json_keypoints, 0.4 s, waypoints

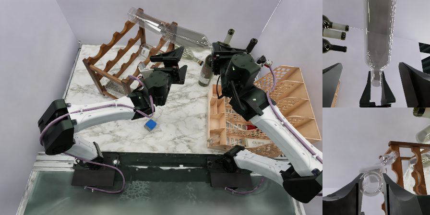R 331 -178 396, 99 -12 -7, -9 -16 -98, 29. L 319 -55 353, 96 -27 3, 5 27 96, 87. Camera -146 20 843, 47 -1 -88, 2 -100 2
{"right": {"points": [212.5, -163.9, 405.3, 333.6, -173.9, 420.7, 329.0, -182.0, 372.1]}, "left": {"points": [203.3, -22.2, 348.8, 321.1, -40.6, 404.2, 316.2, -69.4, 300.8]}}

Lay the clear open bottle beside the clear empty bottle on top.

{"right": {"points": [212.2, -164.0, 403.2, 332.0, -176.3, 402.7, 329.9, -179.8, 383.1]}, "left": {"points": [276.0, -43.0, 357.2, 388.4, -69.8, 419.8, 388.0, -98.6, 316.5]}}
